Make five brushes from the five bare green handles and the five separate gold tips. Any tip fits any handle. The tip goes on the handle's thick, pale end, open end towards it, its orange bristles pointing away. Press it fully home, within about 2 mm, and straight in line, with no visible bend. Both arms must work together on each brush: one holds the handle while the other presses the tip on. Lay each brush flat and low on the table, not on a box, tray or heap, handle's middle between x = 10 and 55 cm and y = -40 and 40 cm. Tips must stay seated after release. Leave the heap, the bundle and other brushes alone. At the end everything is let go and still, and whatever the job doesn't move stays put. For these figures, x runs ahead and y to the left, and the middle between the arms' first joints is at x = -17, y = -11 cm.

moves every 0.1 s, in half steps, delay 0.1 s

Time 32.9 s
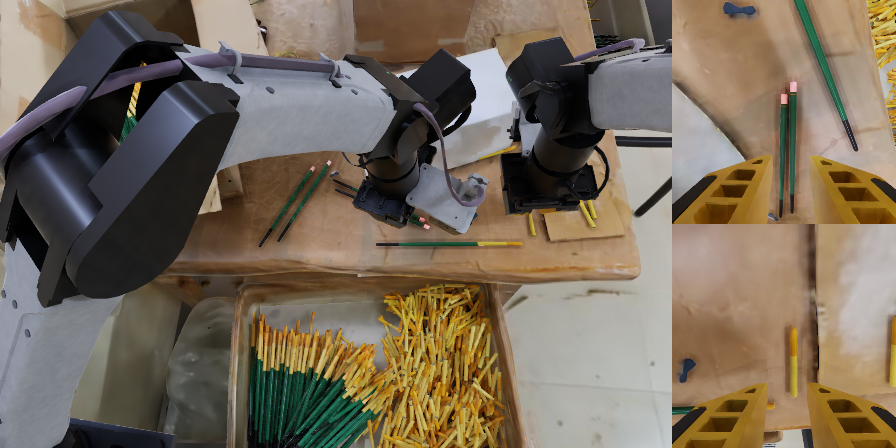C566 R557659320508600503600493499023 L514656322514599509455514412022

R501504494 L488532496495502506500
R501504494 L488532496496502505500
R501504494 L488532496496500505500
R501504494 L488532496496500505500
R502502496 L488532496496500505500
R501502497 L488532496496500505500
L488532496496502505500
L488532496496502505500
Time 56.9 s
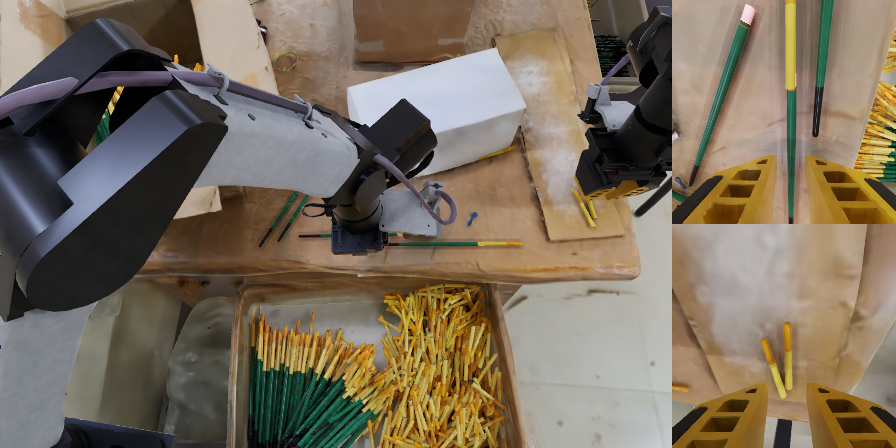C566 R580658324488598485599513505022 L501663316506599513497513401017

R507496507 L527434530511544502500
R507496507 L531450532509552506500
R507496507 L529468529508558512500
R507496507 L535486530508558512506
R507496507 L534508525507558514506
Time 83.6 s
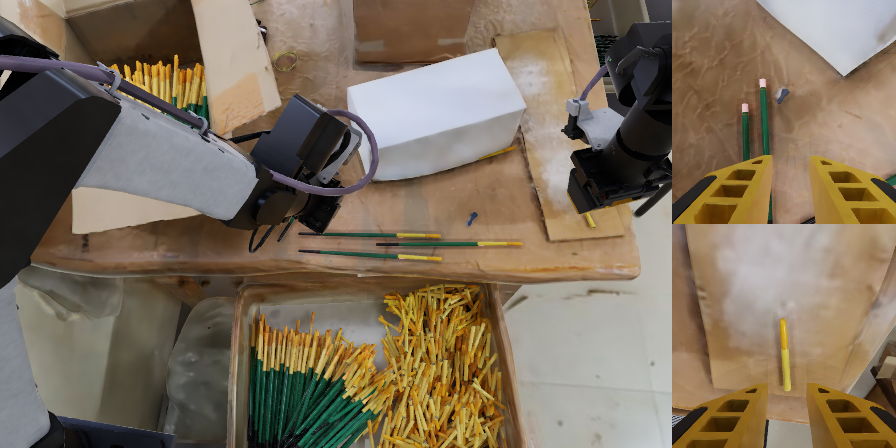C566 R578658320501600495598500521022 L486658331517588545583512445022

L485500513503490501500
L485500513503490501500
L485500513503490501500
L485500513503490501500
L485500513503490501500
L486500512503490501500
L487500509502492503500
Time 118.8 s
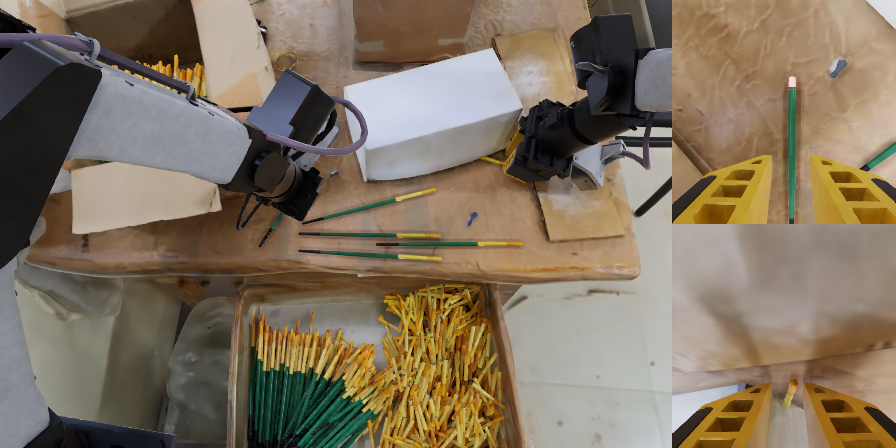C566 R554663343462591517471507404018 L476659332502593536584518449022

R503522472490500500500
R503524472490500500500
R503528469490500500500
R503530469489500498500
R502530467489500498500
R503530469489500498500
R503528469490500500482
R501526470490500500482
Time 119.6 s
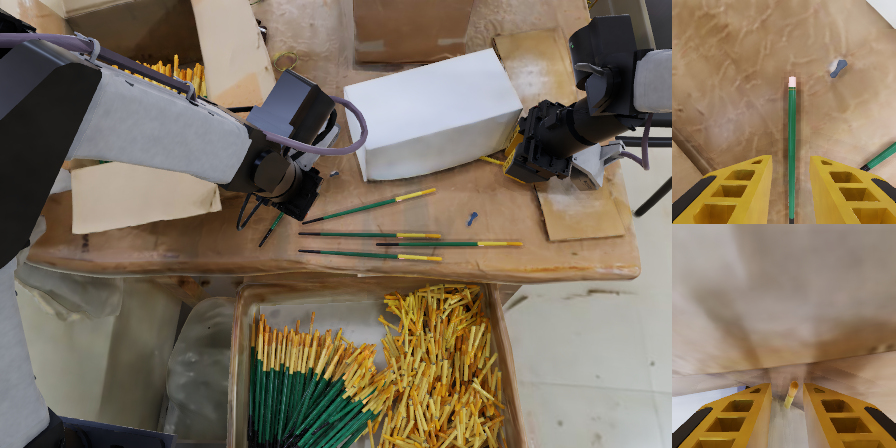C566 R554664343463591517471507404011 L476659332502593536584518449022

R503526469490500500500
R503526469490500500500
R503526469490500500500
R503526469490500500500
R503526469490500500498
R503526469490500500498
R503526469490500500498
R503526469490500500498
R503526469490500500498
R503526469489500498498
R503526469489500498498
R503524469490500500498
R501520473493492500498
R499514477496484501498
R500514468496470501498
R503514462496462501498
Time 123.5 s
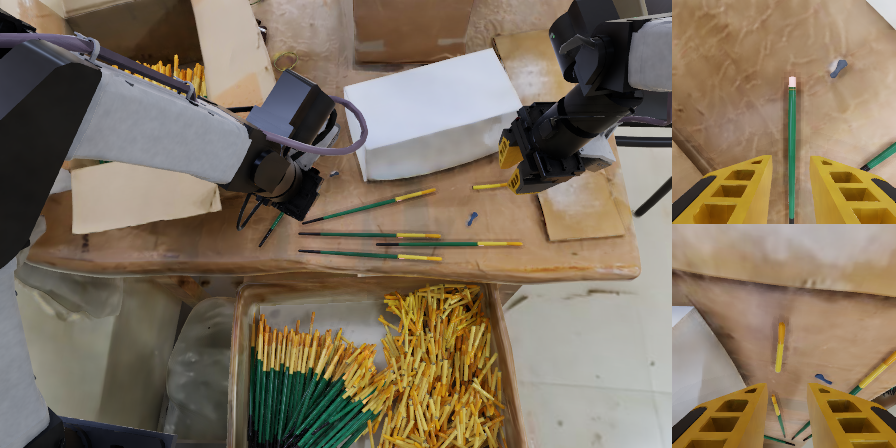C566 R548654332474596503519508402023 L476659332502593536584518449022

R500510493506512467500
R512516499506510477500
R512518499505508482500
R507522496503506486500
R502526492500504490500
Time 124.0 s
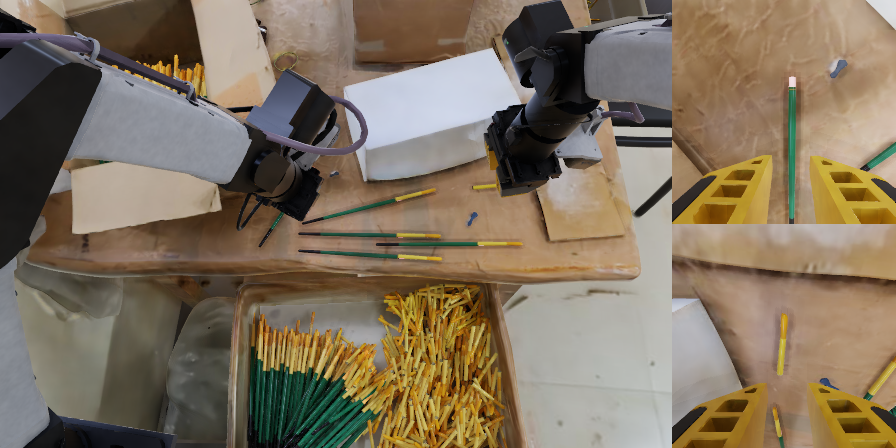C566 R547655332490599507517509402023 L476659332502593536584518449022

R500526490500502493500
R500522490498502494500
R498512497499502496500
R495502503503502498500
R495496506
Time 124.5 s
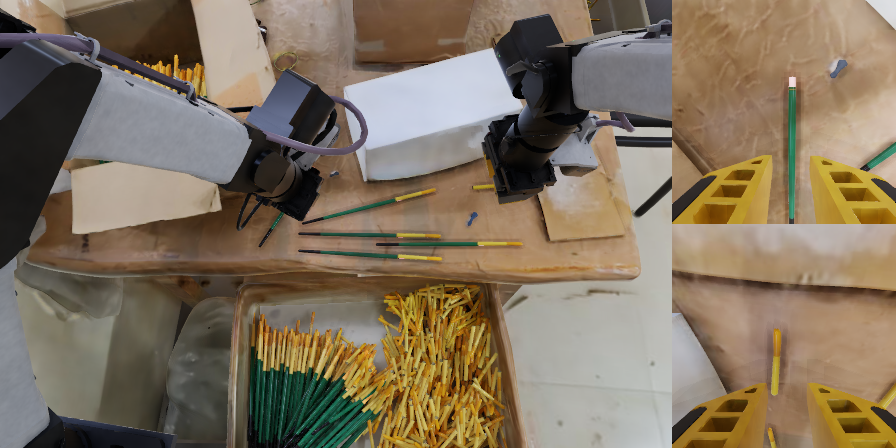C566 R547660331493600506517507402023 L476659332502593536584518449022

R493492507
R493492504
R493492504
R493492504
R493492504
R493492504
R493492504
R493492504
R495494503
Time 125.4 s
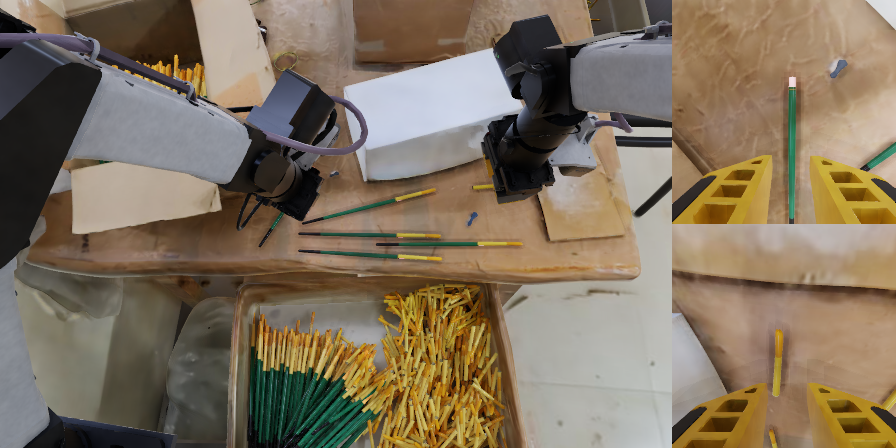C566 R547660332494600507516508402023 L476659332502593536584518449022

R498494501
R501494502
R500494500
R500494500
R500494500
R500494500
R500494500
R500494500
R500494500
R500494500
R500494500
R500494500
R500494500
R500494500
R500494500
R500494500
R499494503
R499492503
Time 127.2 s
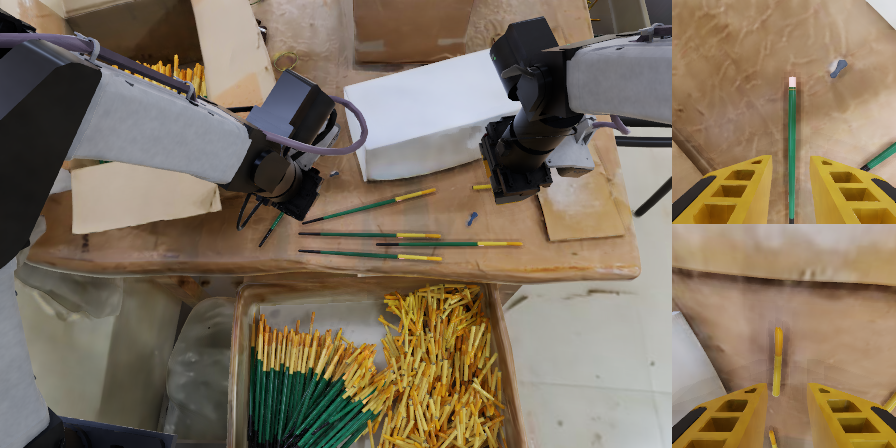C566 R546660331494600507516508402023 L476659332502593536584518449022

R498492504
R498492504
R494492516504504499500 L501512504
R489492527506508501500 L500522510
R487500528506510501500 L502532513503500501500
R488508532507512503500 L501542512
R491524523504510502500 L494548499495500506500
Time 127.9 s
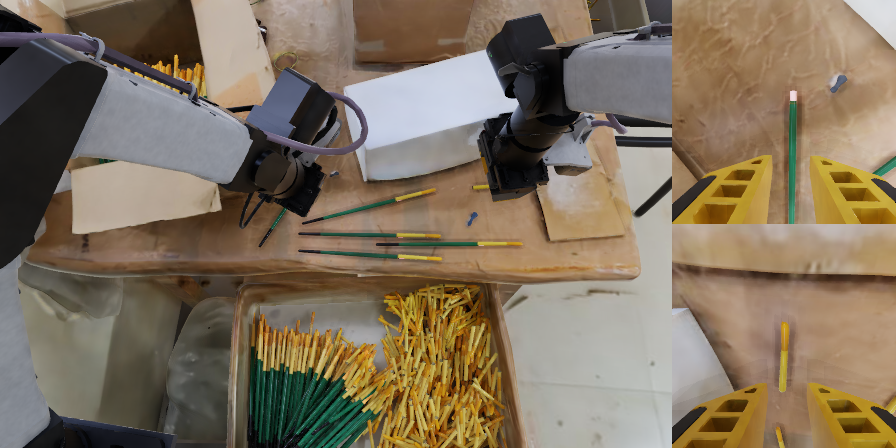C566 R545659333494599510512510401023 L477660335504592539585518450022

R494536516500506500500 L490544492493500507500
R497534509 L491534494495500506500
R497532507 L491532494495500506500
R497524509 L491532494495500506500
R499526506497500499500 L487534492495500506500
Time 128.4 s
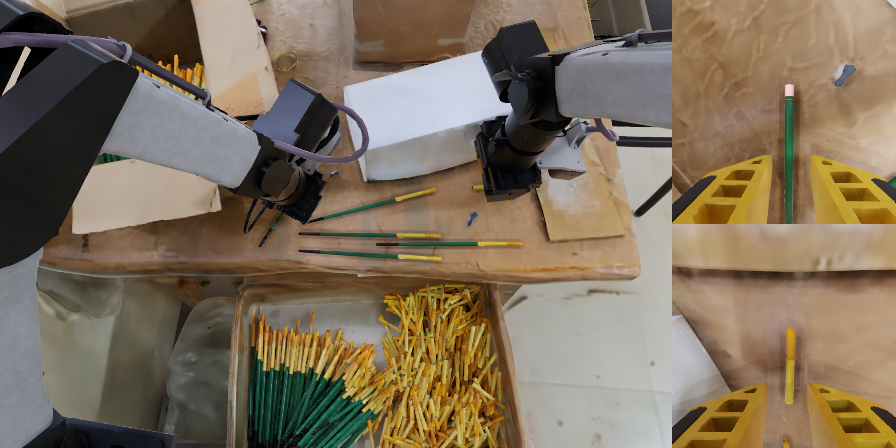C566 R545662334495599510510511401023 L477664334502593536584518449022

R500528500 L490530492495500506500
R501532497494500499500 L491526494496500505500
R501532497494500499500 L490526492496500505500
R501532497493500497500 L490526492496500505500
R501528497 L487526492495500506500
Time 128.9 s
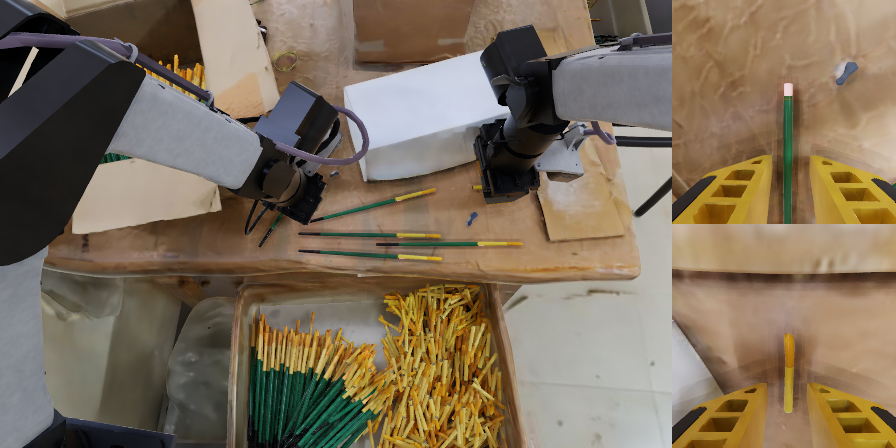C566 R545664333495599509510510401023 L477665334502593536584518449022

R498524501 L489526491495500506500
R498522501497500499477 L489526491495500506477
R499522503497500499477 L487526492495500506477
R501522502496500501494 L489526491495500506495
R499520503 L489526491493500504500
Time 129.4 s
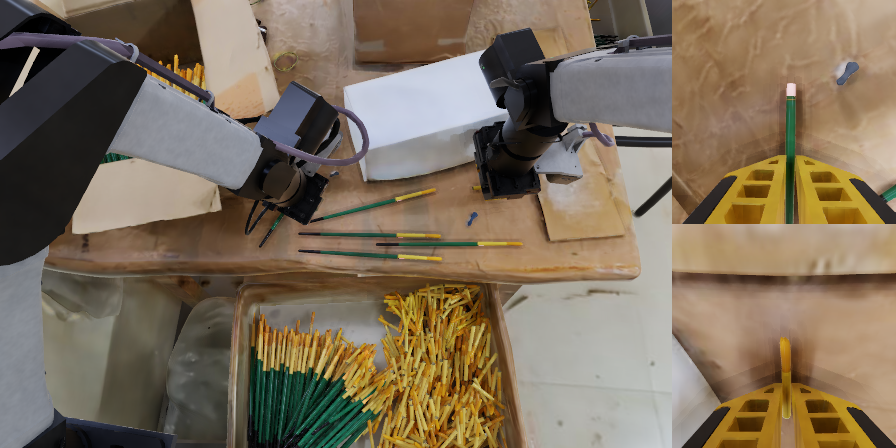C566 R545665333495600509510509401004 L477665334502593536584518449004

R499520503 L490524492493500504500
R499520503 L489526491493500504500
R499520503 L489526491493500504496
R499522503 L489526491493500504496
R501520497 L490524492493500504496
R503520493 L492524491493500504496
R502520492 L490524490495500503496
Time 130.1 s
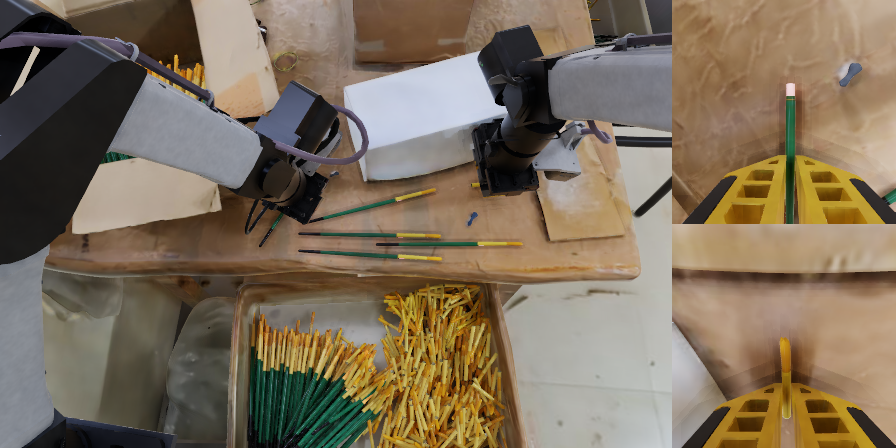C566 R545665334495599509510510401004 L476665334502593536584518450004

R502520492 L489524488493500504496
R502520492 L489524488493500504496
R502520492 L489524488493500504496
R502520492 L489524488493500504496
R502520492 L491524487493500504496
R502520492 L491524487493500504496
R503520491 L489524488493500504496
R503520491 L491524487493500504496
R497474499501500502497 L509480489498502501496
R491428508507498503497 L530436491505504497496
R485398506522490507497 L556402476503506493496
R473366511539484512497 L584370467505508487496
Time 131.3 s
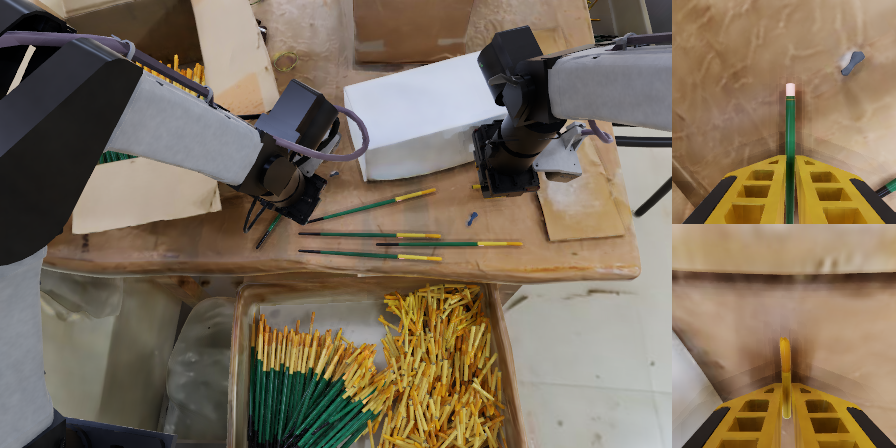C566 R545664333496600508510508401004 L476664332499594533584518449004

R470356509550478517497 L603368466500518476497
R471372496547474516497 L605382465492524467496
R476404482542472515497 L592408461482530464496
R480422475539472512497 L587424458478536464497
R478428474541470513497 L584432460477540462496
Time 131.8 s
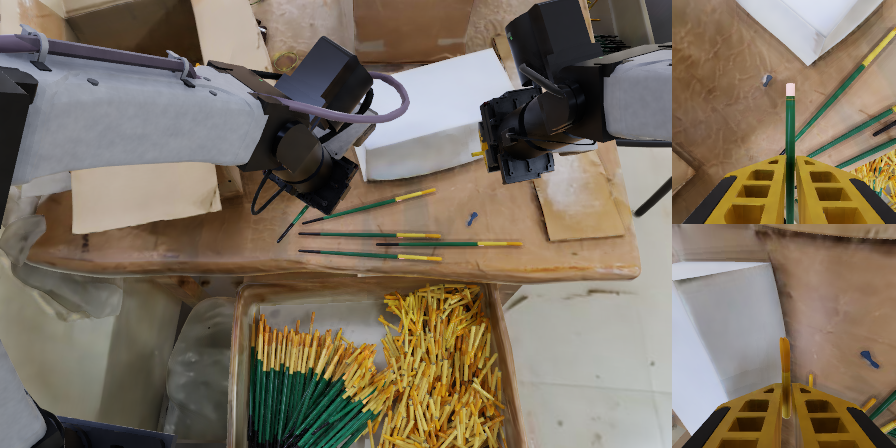C566 R541644335484592537518540410004 L490645325513596526579506439004

R477424477542470512497 L582432464477542462496
R475426478542470512497 L578434469476542461497
R474430476542470512497 L573440472476542461497
R469444475541470511497 L569454480473542460497
R466454475539472512497 L562470484472542463496
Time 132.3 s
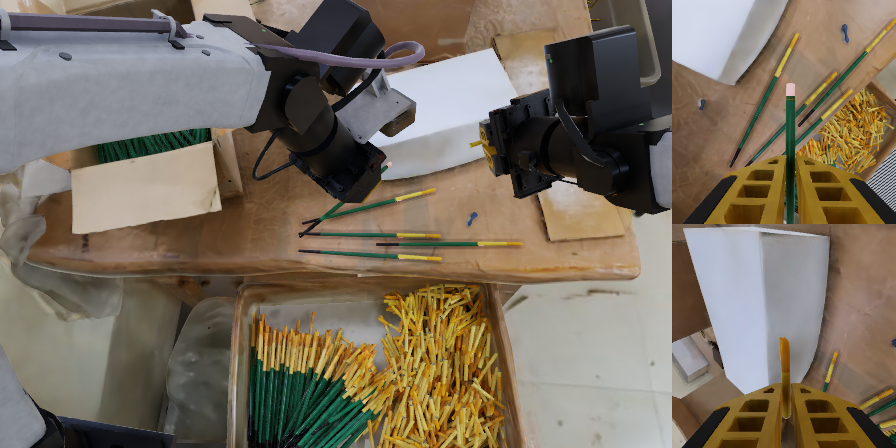C566 R538633333469573561526568431004 L503635320536593503561478424004

R465482478523478506497 L551494490476536468497
R469502480508486502497 L542502491482530474497
R472510487503492501497 L532502493485522478497
R479520487 L525500495490518482497
R485526488 L522500497493514486497
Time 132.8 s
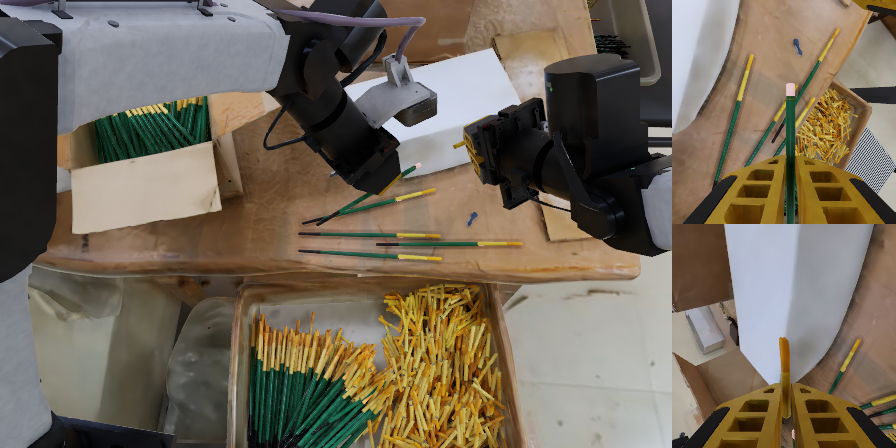C566 R532633332463566565528575440004 L509636320546588487547463420004

R488522489 L519504499495510489497
R489518491 L517508500496508491497
R492516491 L514510500494508492497
R496510493 L514504500497506492497
R500506493 L511502498498504494497
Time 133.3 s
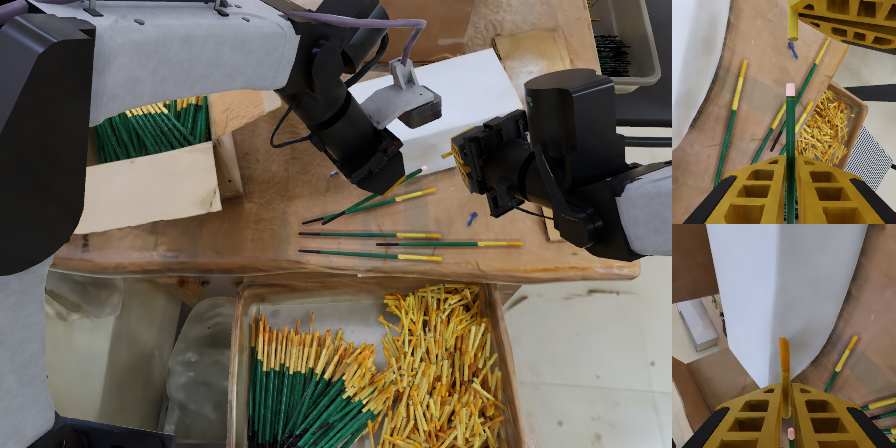C566 R530637331462567564529574440004 L511639321548586483543460419004

R502504492 L507500496497502495497
R502502492 L507500496
R500504490 L507500496
R502504489 L507500496
R502504489 L507500496
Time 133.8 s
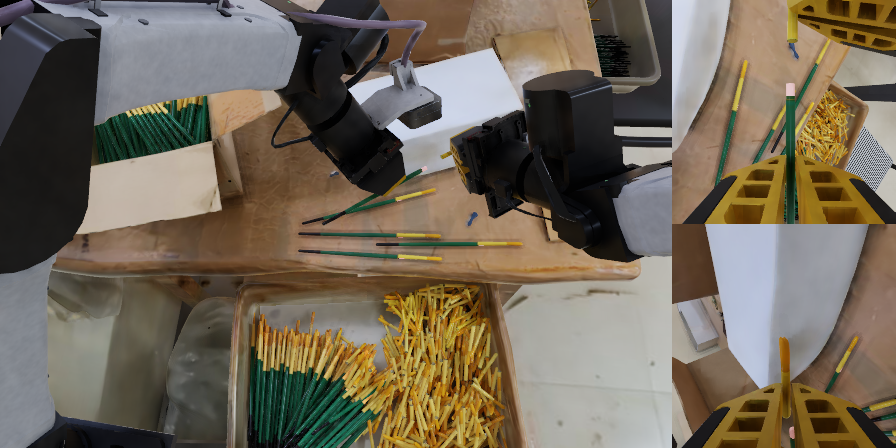C566 R529637332462566564529575440004 L511639321548586483543460419004

R502504489 L505500497
R500504490 L505500497
R500504490
R500502493
R501500494
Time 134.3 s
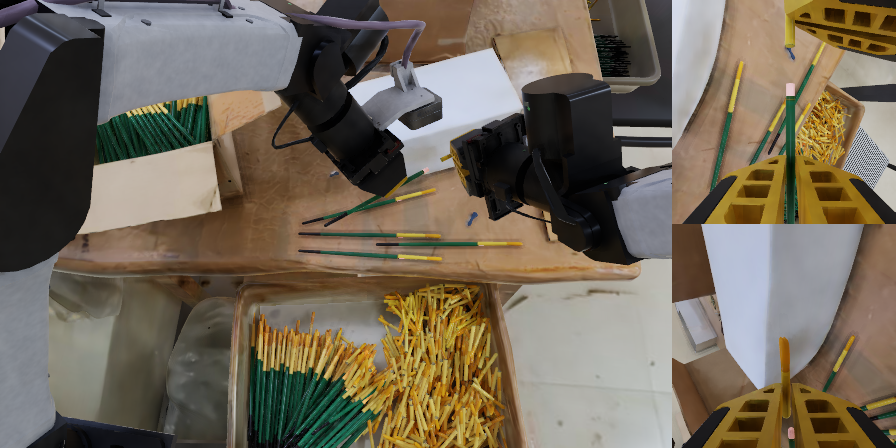C566 R529638331462566564529575440004 L511639320549585481542458419004

R501500494
R501500494
R501500494
R501500494
R501498494
R499496498
R498494501
R499492503
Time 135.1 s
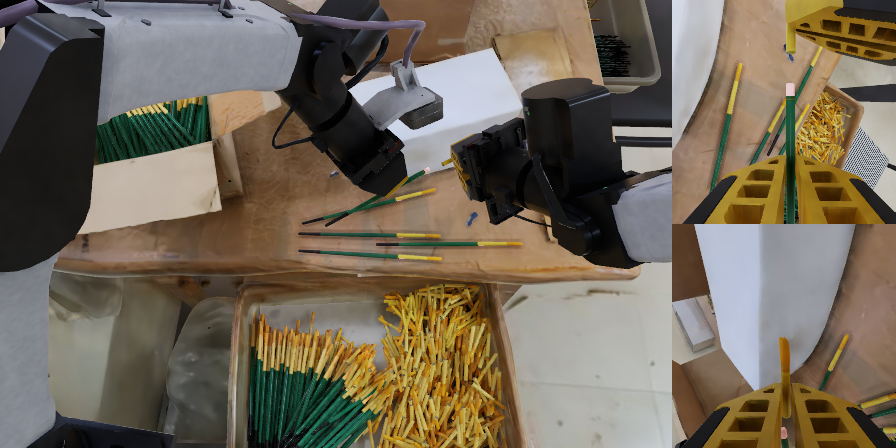C566 R530639330462567564530574440004 L512639320549585481542458419004

R499492503
R499492503
R499492503
R499492503
R499494503
R499494503
R499494503
R498494501
R496494501
R493496500
R487496499500496500497
R485496496
R486496497
R483496497500496500497
R483496497500496500497
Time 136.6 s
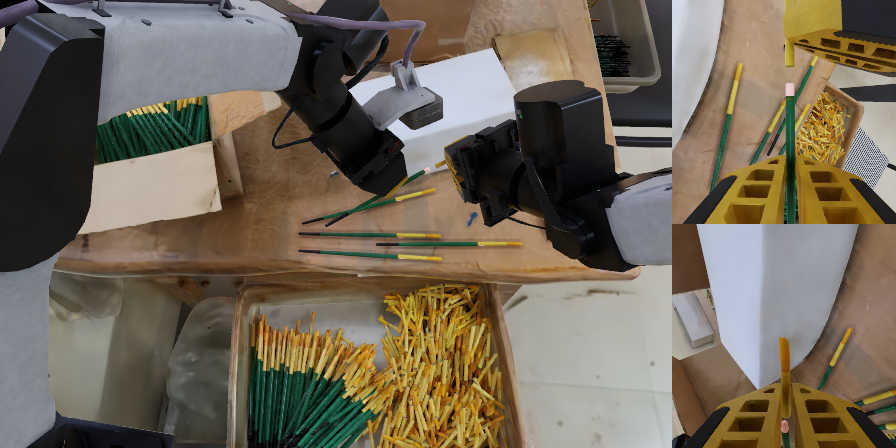C566 R528638329461567563531574440004 L512639320549585481542458419004

R482496495
R478496493500494500497
R476496492499492503497
R481496494499494503497
R481496494499494503497
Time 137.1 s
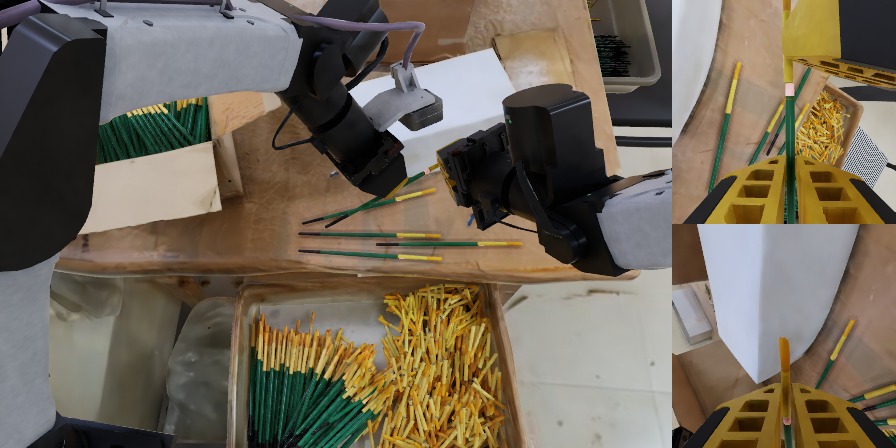C566 R525638328460567563532574441004 L512640320549585481541458419004

R477496491498492501497
R477496491498492501497
R476496490499492503497
R470496489499490503497
R469496487499490503497 L501496502
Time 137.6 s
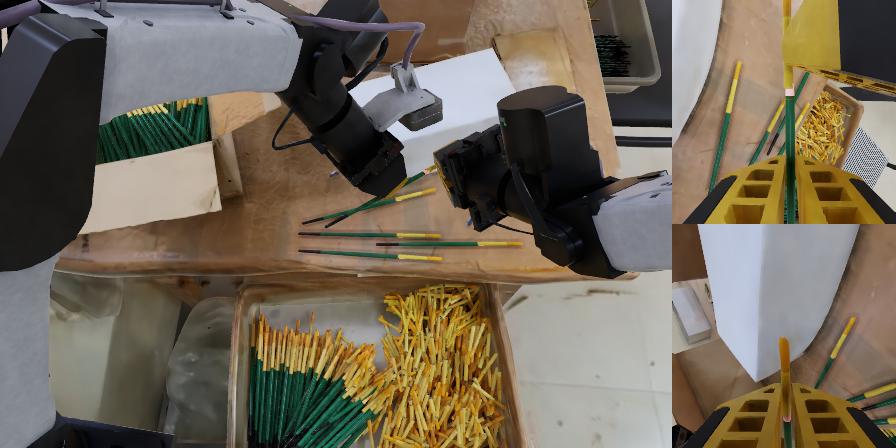C566 R524638328461567563533574441004 L511640320549585481541458419004

R465496485498488504497 L501496502
R465496485498488504497 L501496502
R467494484498488504497 L501496502
R463494481499486506497 L501496502
R458494480497484507497 L501496502
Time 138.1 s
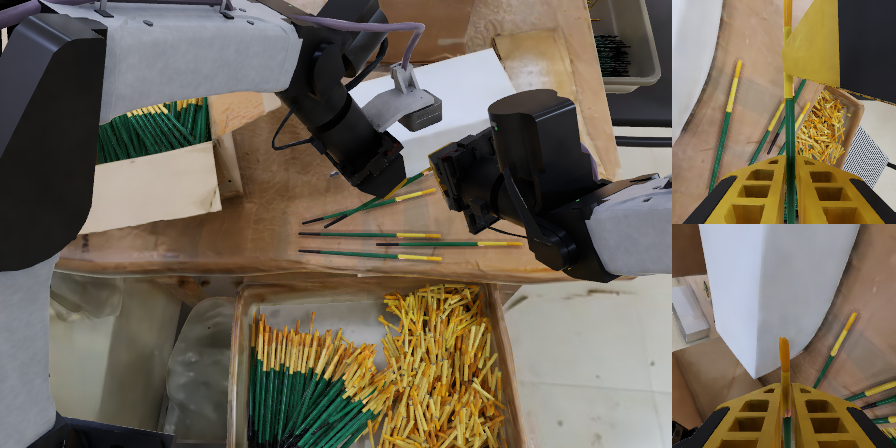C566 R523639327462567563534574442004 L511640320549585481542458419004

R455496477497482507497 L502496503
R452494475496482508497 L502496503
R448494473496480508497 L502496503
R500500500500500500497 L504496502
L504496502
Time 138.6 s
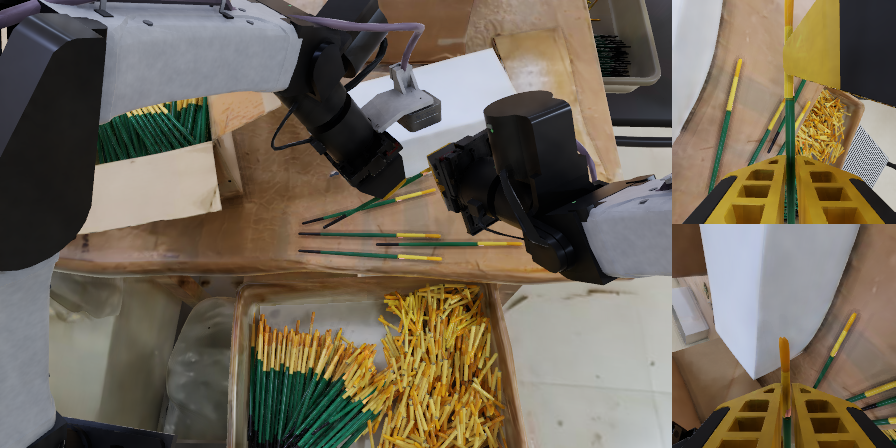C566 R523639327463567564535574442004 L511640320548585481542458420004

L504496502
R495500496 L504494502
R496500498 L504496502
R500500500500500500497 L504496502
L504496502
L504494502
L504496502
L504496502
L504496502
L504496502
L504496502
L504496502
L504496502
L504496502
L504496502
L504496502
L504496502
L504496502
L504496502
L503496501
L504496502
L501496502
L501496502
L503496501
L503496501
L503496501
L501496502
L501496502
L501496502
L503496501
L503496501
R500500500500500500520 L503496501
R500500500500500500520 L503496501
R500500500500500500514
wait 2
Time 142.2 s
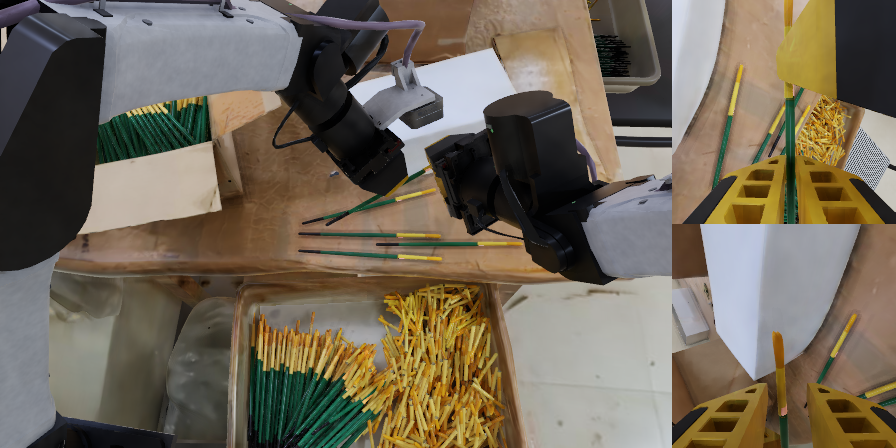C566 R523639327463567564534574442023 L512639321550585482541458419004

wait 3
R520488487501498494500
R537478472502496489500
R557466463502490482500
R572458463505486475500
R581454469505484472500
R555464485507488478500
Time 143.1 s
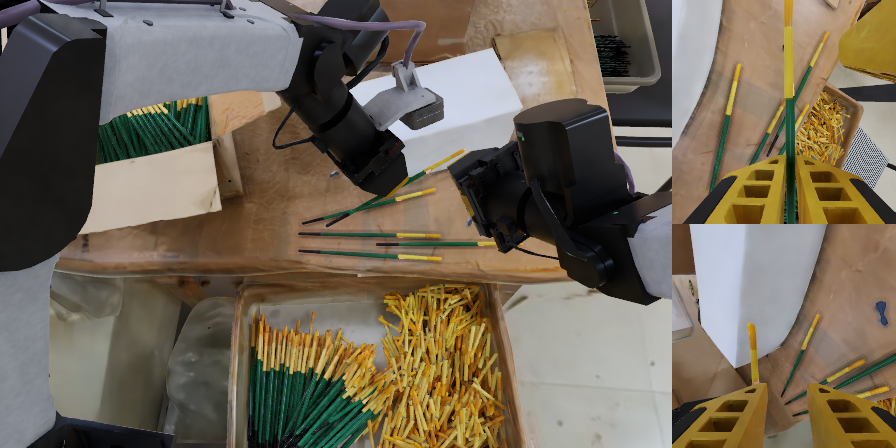C566 R531636319467573560544568441023 L512639320550585481541458419004

R550462481508486480500 L494512499501500504497
R556462469506486477500 L489522495502500506497
R571456462504486473500 L487534492504500509497
R553456478507490478500 L486536490503500508497
R551458475508490480500 L500544493515506514497
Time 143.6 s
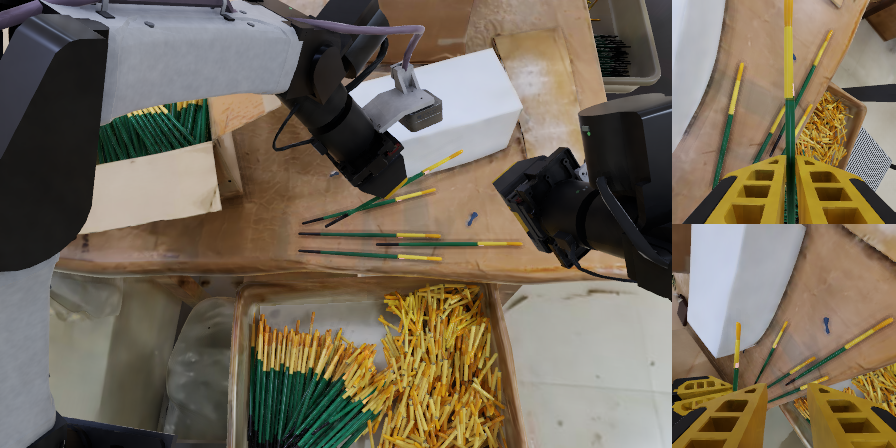C566 R542630312473578557558560445023 L511641320549585482542459419004

R557464463505490479500 L520552494527514518497
R550470473505492482500 L520548491523514516497
R539470486507494488500 L525550498528516520497
R535480484505494489500 L529554514533516521497
R530486487503498493500 L537560523541518525497
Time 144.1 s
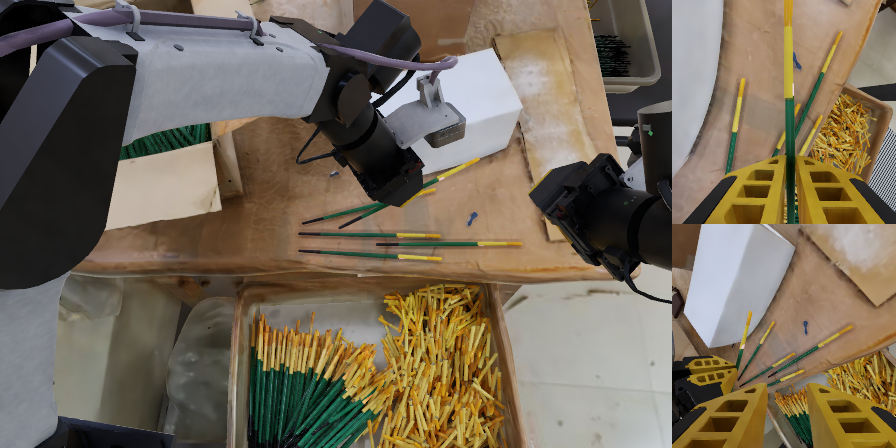C566 R550624305477579557567555450023 L516644321544590493538474411004

R518488495504498495500 L547560523546520525497
R512494499 L546562525548520525497
R512496499 L542566527548518528497
R512496499 L531572527542516527497
R512496499 L524574528538514525497
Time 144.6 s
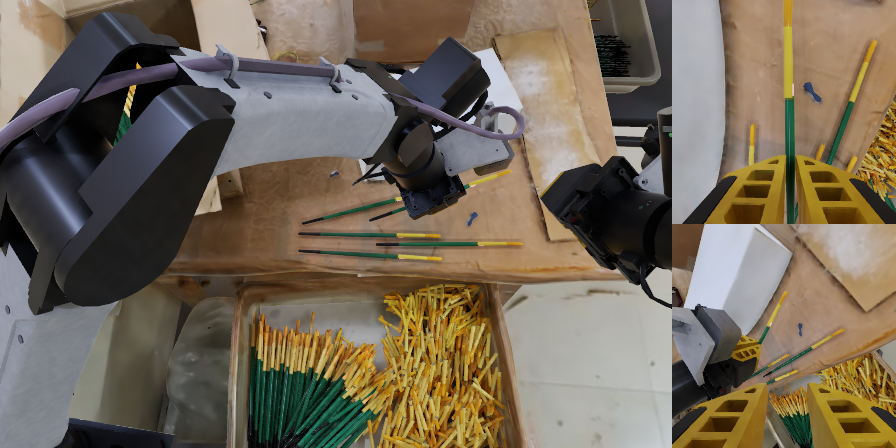C566 R551623304478579557569554452023 L528652324534593513528503404004

R512496499 L510568522527510518497
R512496499 L502560518517506515497
R507500500499502498500 L495548511511504512497
R501504502 L495542506507502510497
R499506503 L496538501506502508497
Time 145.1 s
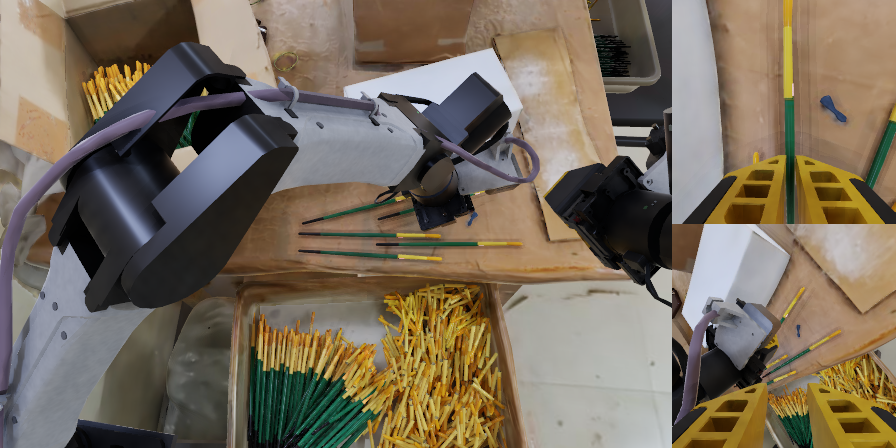C566 R552623304479579557569554451023 L530661326528593522523516404004

R499504503 L496538498504502509497
R499504503 L495538496503504508497
R499504503 L495538496503504508497
R499504503 L495534496503504508514
R499504503 L495532496503504508514
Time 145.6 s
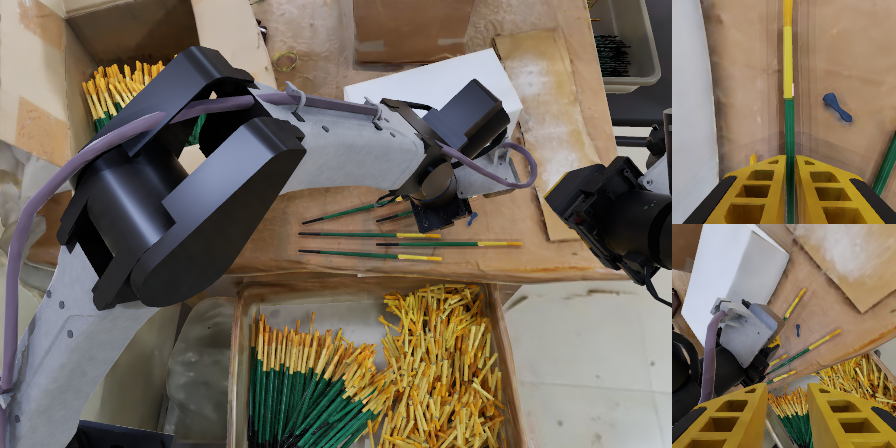C566 R552623304479579557569554451023 L530663326527594522523516404007

R499504503 L495530496503502508510
R499504503 L496530498503502508500
R499504503 L496530498503502508500
L496530498502502506500
L502504503503502501500
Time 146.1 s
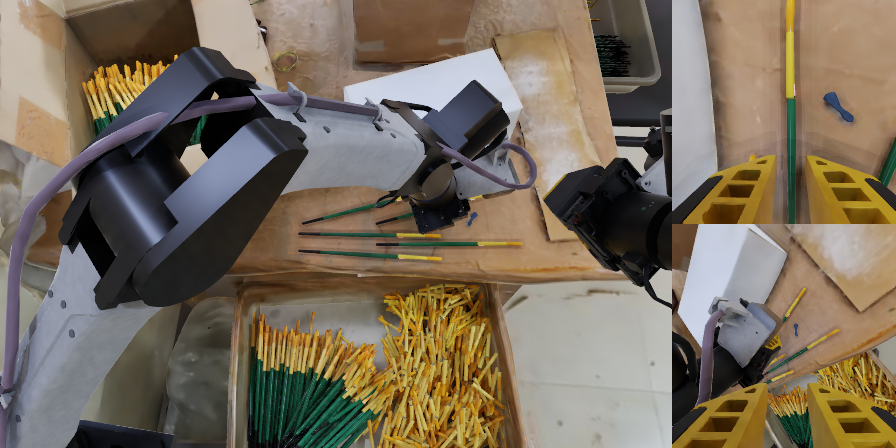C566 R552624304479580556569553451023 L529663326526594523523517404017

R499498503 L508482512504502495500
R499498503 L509462513505502497500
R499498503 L510442510505502497500
R499498503 L506414505505502497500
R499498503 L505390504507502493500
R499498503 L506396505509502492500
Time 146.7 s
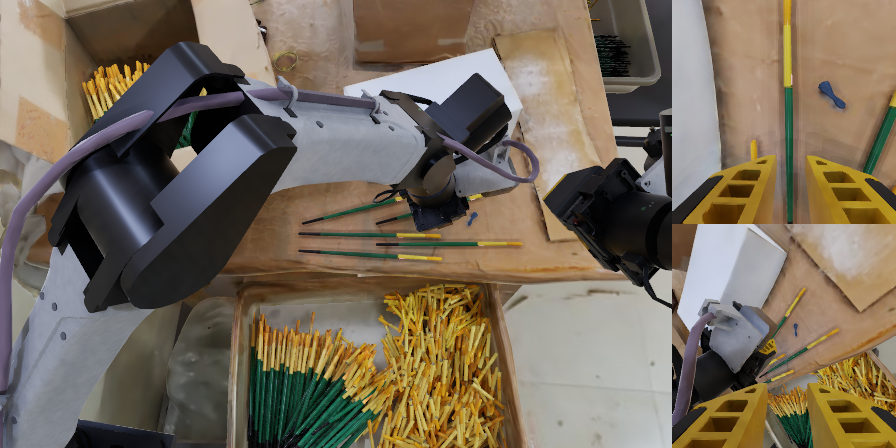C566 R552624304479580556569553451023 L528659325524595521523515404017

R499498503 L503402493505502494500
L493418478
L491432477
L503434483
L509444484503502498500
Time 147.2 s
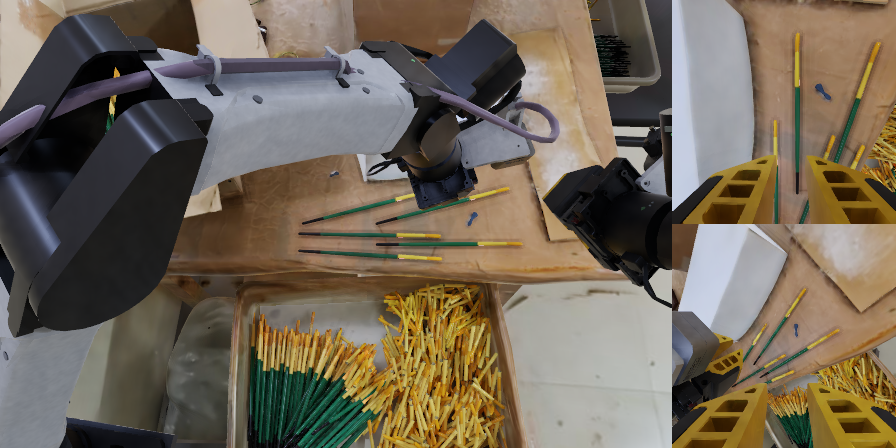C566 R552624304479580556569553451023 L527641324527594523523517404017

L515452490
L519450496507500496500
L520452501508500494500
L517452500508498494500
L514456503507498496500
